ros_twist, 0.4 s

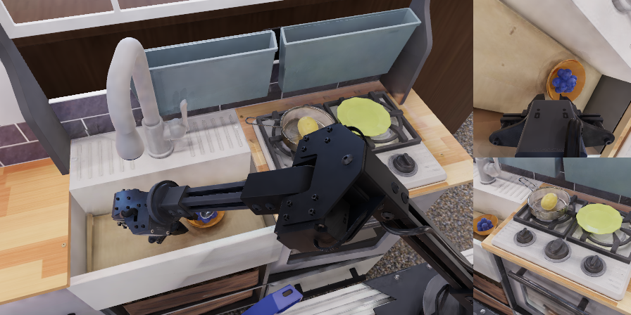R 259 301 -44, 24 -40 -89, 48 -75 46, 21. Camera -13 282 482, 58 -15 -80, -24 -97 1

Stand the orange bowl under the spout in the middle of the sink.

twist: {linear: {x: 0.006, y: 0.020, z: -0.013}, angular: {x: -0.09, y: -0.09, z: -0.05}}
gripper: {position: 0.020}
